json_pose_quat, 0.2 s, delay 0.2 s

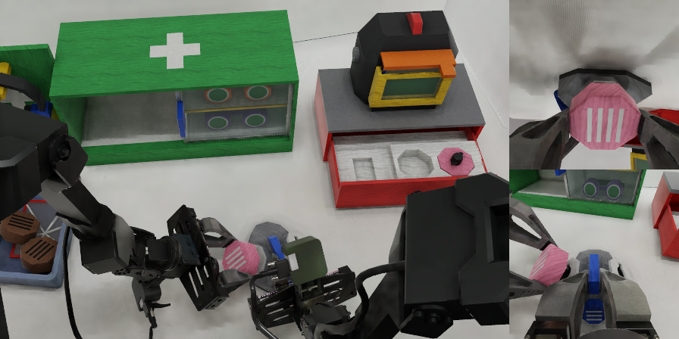R 243 -7 55, 85 24 -47, 27 -96 0, 12. L 243 57 59, 20 -69 -70, 96 28 -1, 56. Camera -104 59 826, 55 -4 -83, -7 -100 0
{"right": {"position": [0.243, -0.007, 0.055], "rotation": [0.072, -0.849, -0.114, -0.512], "gripper": 0.012}, "left": {"position": [0.243, 0.057, 0.059], "rotation": [0.307, 0.551, 0.740, -0.235], "gripper": 0.056}}

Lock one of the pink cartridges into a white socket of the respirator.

{"right": {"gripper": 0.000}, "left": {"position": [0.249, 0.046, 0.055], "rotation": [0.311, 0.551, 0.737, -0.236], "gripper": 0.015}}
